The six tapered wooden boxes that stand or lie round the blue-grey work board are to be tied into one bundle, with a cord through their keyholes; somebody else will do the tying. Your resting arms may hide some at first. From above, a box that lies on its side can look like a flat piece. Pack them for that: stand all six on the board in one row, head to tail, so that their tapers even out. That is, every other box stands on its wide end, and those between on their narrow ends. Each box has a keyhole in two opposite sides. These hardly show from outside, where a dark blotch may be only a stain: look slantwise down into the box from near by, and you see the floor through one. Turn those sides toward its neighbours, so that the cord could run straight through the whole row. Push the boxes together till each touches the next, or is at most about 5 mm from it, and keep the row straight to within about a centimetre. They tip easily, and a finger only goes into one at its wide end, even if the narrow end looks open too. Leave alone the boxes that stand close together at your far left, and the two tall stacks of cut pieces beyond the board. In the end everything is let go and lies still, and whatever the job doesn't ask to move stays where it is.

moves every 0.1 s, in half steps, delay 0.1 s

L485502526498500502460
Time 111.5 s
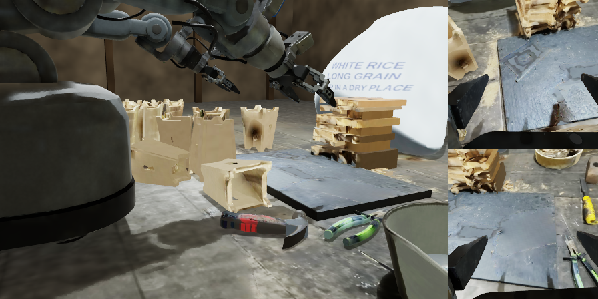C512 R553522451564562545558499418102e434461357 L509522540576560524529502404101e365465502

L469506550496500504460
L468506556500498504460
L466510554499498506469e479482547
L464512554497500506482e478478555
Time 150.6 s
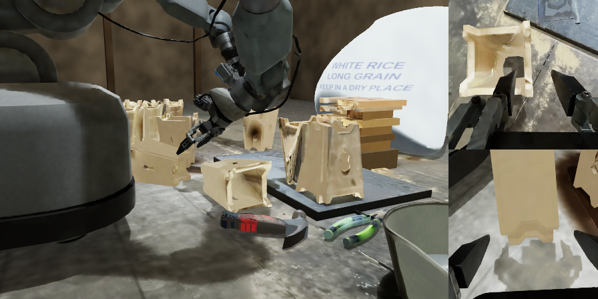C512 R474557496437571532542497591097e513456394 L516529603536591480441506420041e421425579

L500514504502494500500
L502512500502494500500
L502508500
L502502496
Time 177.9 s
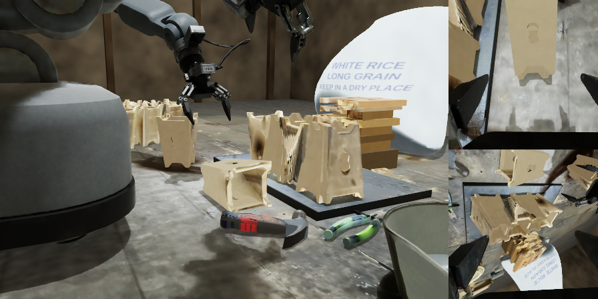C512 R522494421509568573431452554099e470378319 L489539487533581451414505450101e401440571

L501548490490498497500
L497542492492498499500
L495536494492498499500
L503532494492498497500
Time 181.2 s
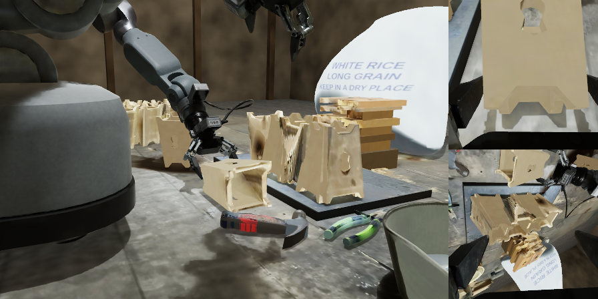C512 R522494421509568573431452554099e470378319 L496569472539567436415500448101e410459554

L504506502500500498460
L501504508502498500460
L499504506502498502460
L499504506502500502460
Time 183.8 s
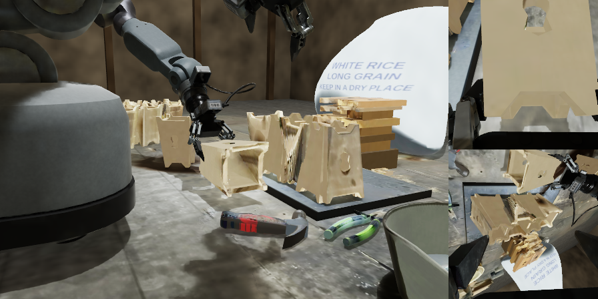C512 R522494421509568573431452554099e470378319 L494557475534570437413497450078e408453560

L495440525506510497490
L496456517507516489490
L495468513506516485490
L492470515506516485490
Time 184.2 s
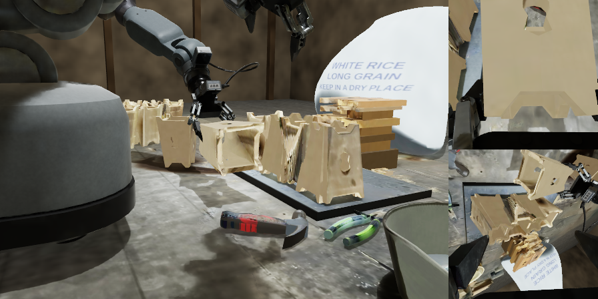C512 R522494421509568573431452554099e470378319 L494547480532572438410502457078e407447566

L492474519508522483490
L494472521509526477490
L497474523511528475490
L493476523511528477490
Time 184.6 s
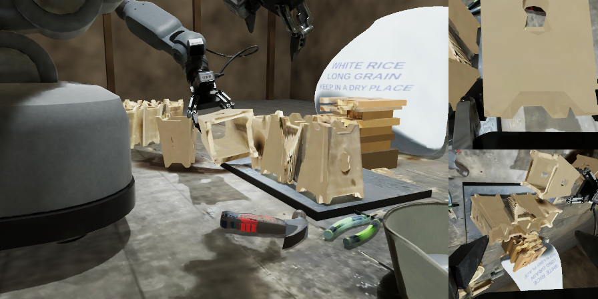C512 R522494421509568573431452554099e470378319 L493542484532571437406516470078e406442570

L495476523511528477490
L497478527513526474490
L497480527513528474490
L495480527511528475490
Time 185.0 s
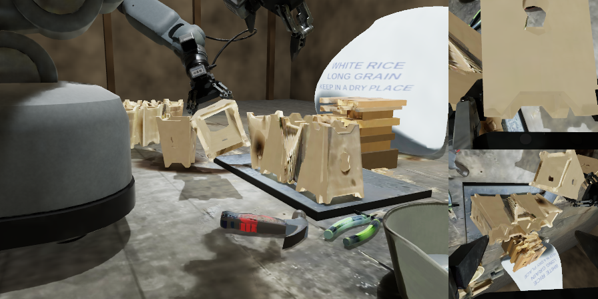C512 R522494421509568573431452554099e470378319 L493538491532571437407537495078e404436573

L499482530511526475490e487484508
L498486532511526477490e487486508
L501484530511526477490
L502486532511526475490
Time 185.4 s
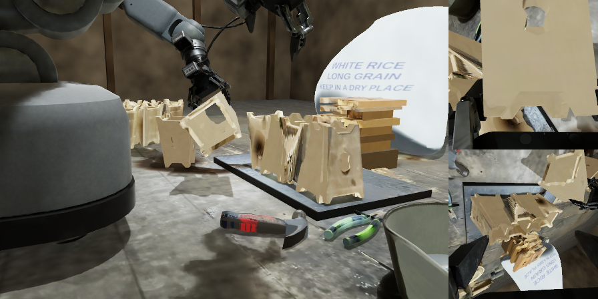C512 R522494421509568573431452554099e470378319 L494535497532570436415551514078e402433575

L504486536511526475490
L502492538511526477490
L507494540513526474490
L507492540513526474490
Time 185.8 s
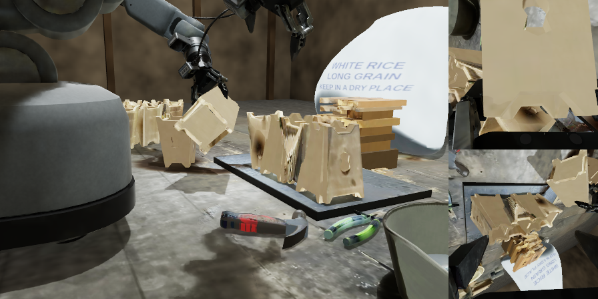C512 R522494421509568573431452554099e470378319 L495532504531570436433565537078e401429577

L505492540511526477490
L507494540511526475490
L509496541511526475490
L507496541511524477490e507476511
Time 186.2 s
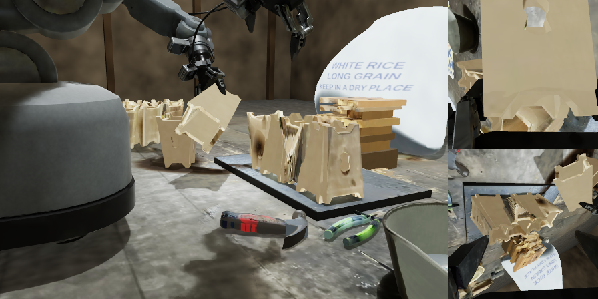C512 R522494421509568573431452554099e470378319 L497530511531569435456571555078e400426578

L509496541513524474490e512474513
L505500542513526474490
L504502538511526477490
L507500540511526477490
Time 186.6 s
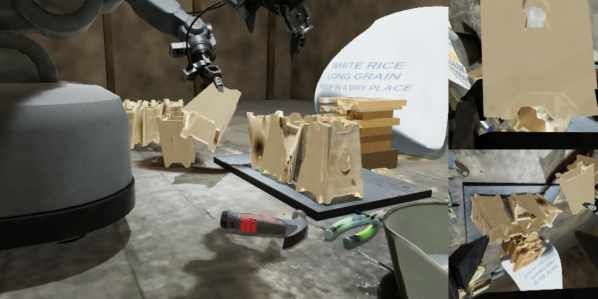C512 R522494421509568573431452554099e470378319 L500528518531569435482572567078e402423580

L509500541511526477490
L513502541511524477490e519478510
L513502541513524474490e521476510
L511502539513526474490
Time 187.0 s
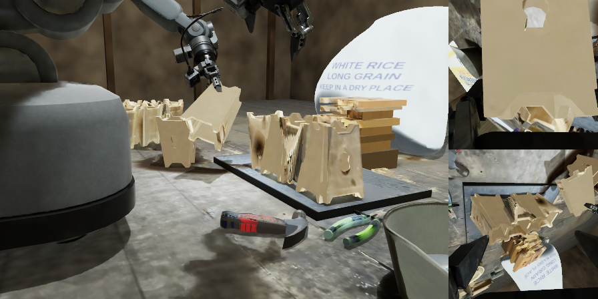C512 R522494421509568573431452554099e470378319 L503527524530569434509567574078e404420581

L513504539511526477490
L516506538511526475490
L518506534511526475490
L516506534513526474490
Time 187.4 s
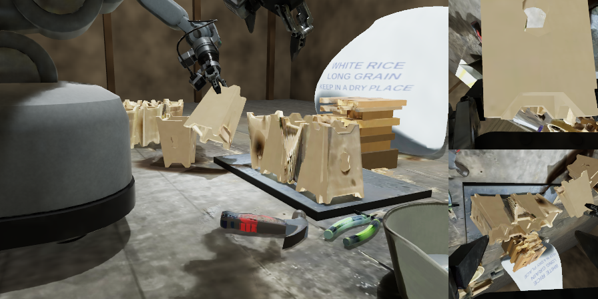C512 R522494421509568573431452554099e470378319 L506527530530569434535556575078e407419582

L522508532513526474490
L523510528511526475490
L525512527511528475490
L524512530511528477490
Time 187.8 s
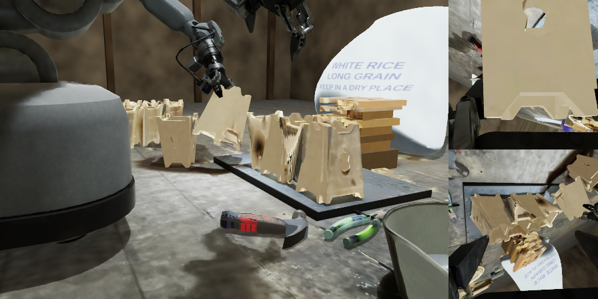C512 R522494421509568573431452554099e470378319 L511527535530569434559541570078e411419582

L525514527511526477490
L529516523513526474490
L527518521513526474490
L528514519511526475490
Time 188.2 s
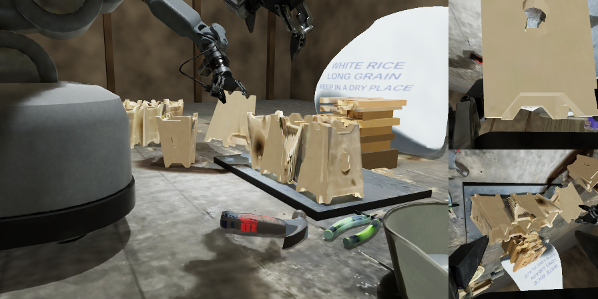C512 R522494421509568573431452554099e470378319 L516529538529570434578523558078e417422581

L526516519510522481490
L526516517508516485490
L526516515506514485490
L526516517506514485490
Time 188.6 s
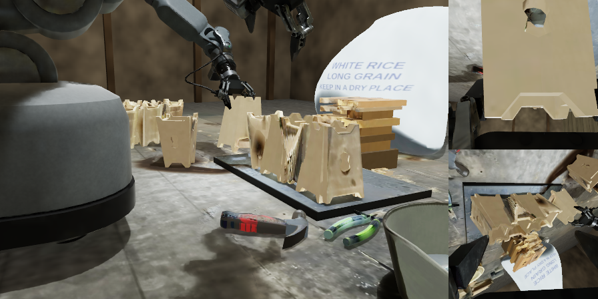C512 R522494421509568573431452554099e470378319 L521531539529570434588508547078e423424579

L533524508505508493490
L538528502
L526520497
L515514492
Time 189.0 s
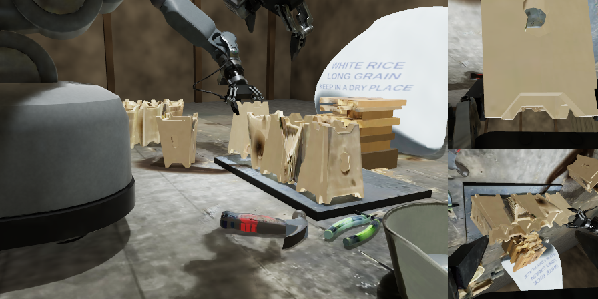C512 R522494421509568573431452554099e470378319 L526534539529570435591503542078e429428577

L509514487
L509512477
L506512481
L504510485
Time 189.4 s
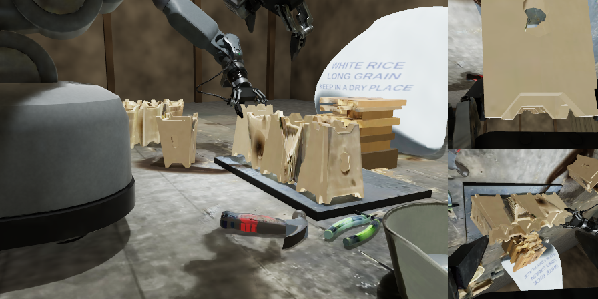C512 R522494421509568573431452554099e470378319 L529536537529570435590502543078e432429575

L504508485
L501506492
L501506490
L503506488
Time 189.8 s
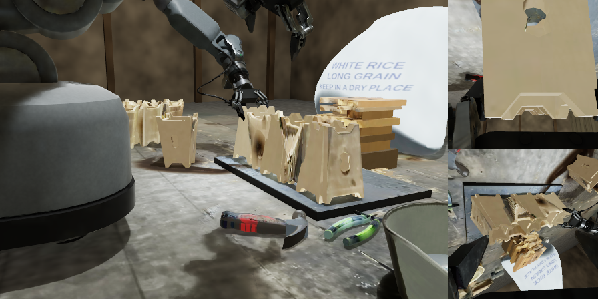C512 R522494421509568573431452554099e470378319 L530537535529570435590502543078e433430575

L502506486
L501506488
L499504492498502498522
L499502494498502498522
